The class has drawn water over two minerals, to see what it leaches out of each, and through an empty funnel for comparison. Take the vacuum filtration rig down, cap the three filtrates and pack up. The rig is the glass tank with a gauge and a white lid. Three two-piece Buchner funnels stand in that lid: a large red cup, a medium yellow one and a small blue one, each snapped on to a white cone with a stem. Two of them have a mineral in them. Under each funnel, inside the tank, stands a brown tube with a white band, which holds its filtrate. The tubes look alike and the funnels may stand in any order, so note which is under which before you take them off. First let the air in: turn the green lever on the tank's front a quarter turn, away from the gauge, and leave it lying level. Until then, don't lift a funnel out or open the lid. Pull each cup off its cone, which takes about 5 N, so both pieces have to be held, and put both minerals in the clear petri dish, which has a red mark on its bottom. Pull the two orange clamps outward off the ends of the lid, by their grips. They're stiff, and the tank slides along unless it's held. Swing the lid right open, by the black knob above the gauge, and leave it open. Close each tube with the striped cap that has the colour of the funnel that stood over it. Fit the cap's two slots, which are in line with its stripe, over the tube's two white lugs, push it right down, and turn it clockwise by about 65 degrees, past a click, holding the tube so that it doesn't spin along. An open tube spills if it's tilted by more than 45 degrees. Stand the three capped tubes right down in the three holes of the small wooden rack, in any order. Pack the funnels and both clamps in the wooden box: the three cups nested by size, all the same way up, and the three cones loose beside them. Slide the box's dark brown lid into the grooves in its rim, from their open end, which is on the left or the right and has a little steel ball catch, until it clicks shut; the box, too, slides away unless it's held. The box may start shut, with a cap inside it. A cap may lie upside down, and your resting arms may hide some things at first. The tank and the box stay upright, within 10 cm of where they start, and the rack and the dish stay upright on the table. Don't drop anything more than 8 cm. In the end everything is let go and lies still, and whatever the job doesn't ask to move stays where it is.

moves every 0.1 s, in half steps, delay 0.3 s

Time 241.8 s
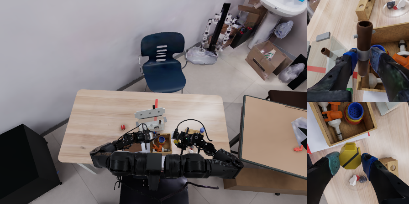C560 R538789344458587525531487594029e597732293 L510797358587540529515534407017e431750309

R455470513506492508490
R453470513506492506490
R443466513507490510490
R461476510504492506490
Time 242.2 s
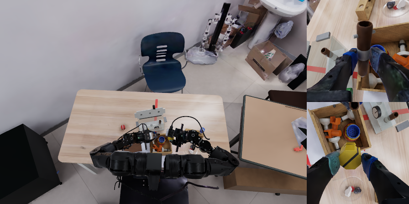C560 R529782348453584528526483595029e595737298 L510797358587540529515534407017e431750309

R468488510504494506490
R472496510504496504490
R474500507
R478500509502498502490e491502519
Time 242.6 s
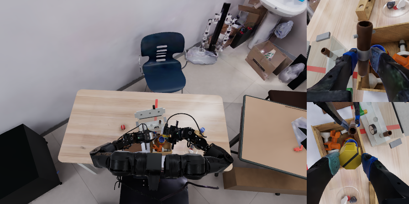C560 R520777350447580528522481596029e591742303 L510797358587540529515534407017e431750309

R488500507e499494514
R494504506
R496510504
R492514504
